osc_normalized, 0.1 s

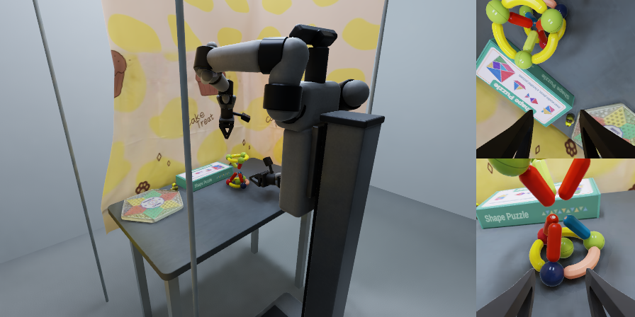R 396 -160 73, 96 22 -19, 19 -97 -15, 44. L 480 -55 300, 11 -7 -99, -74 66 -13, 41. Camera -452 658 607, 72 -60 -34, -64 -77 0

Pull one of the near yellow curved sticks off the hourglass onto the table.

[0.008, -0.006, 0.006, 0.002, -0.006, -0.006, 0.03, 0.010, -0.044, -0.112, -0.024, -0.015, -0.048, 0.08]
